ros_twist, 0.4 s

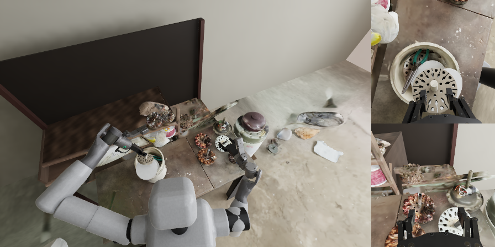R 471 -321 261, 93 28 -25, 29 -96 1, 72. L 406 202 331, 13 -37 -92, -78 -61 14, 34. Camera -96 -37 1216, 62 -3 -79, -8 -100 -3

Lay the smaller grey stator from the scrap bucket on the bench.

right_twist: {linear: {x: 0.000, y: 0.000, z: 0.000}, angular: {x: 0.00, y: 0.00, z: 0.00}}
right_gripper: {position: 0.072}
left_twist: {linear: {x: 0.009, y: -0.020, z: -0.083}, angular: {x: 0.00, y: 0.00, z: 0.00}}
left_gripper: {position: 0.029}
